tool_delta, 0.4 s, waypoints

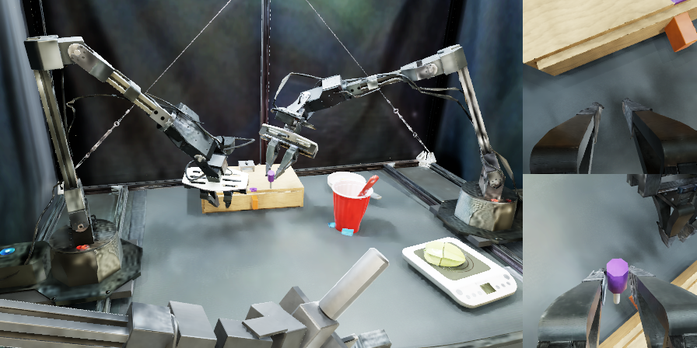R 30 387 920, -44 69 -57, -88 -21 43, 16. L -93 465 906, 10 82 56, 98 0 -18, 14. Camera 525, 0 39 92, 100 -1 0

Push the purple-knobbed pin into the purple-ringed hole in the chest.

R472568466474539542484 L500500500500500500501
